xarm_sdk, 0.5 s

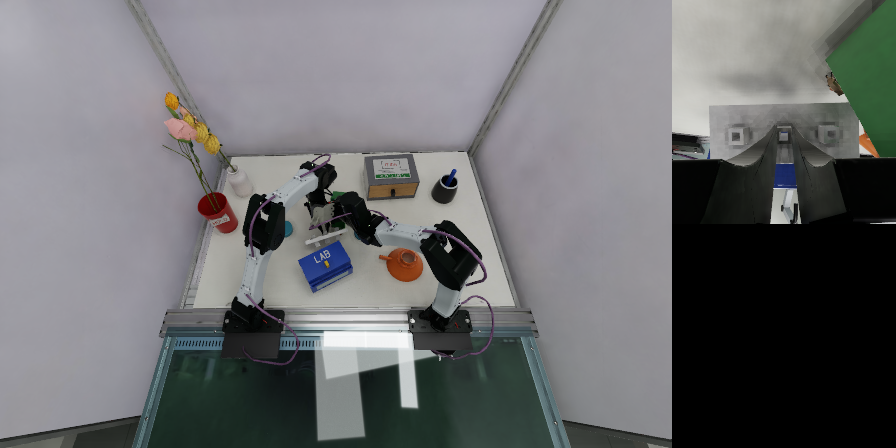R 397 21 154, 75 54 -39, -50 7 -86, 3. L 315 77 72, -18 -4 -98, 35 -94 -3, 16. Camera -170 0 962, 50 3 -87, 0 -100 -3
right.set_servo_cartesian([397.1, 20.7, 154.3, -114.3, 18.6, -62.3])
right.set_gripper_position(32)
left.set_servo_cartesian([314.7, 76.8, 71.5, -178.4, 10.6, 20.6])
left.set_gripper_position(156)

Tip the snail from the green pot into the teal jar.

right.set_servo_cartesian([395.7, 29.1, 158.4, -112.8, 20.1, -60.0])
right.set_gripper_position(0)
left.set_servo_cartesian([310.3, 73.1, 78.8, -179.6, 12.2, 20.3])
left.set_gripper_position(0)
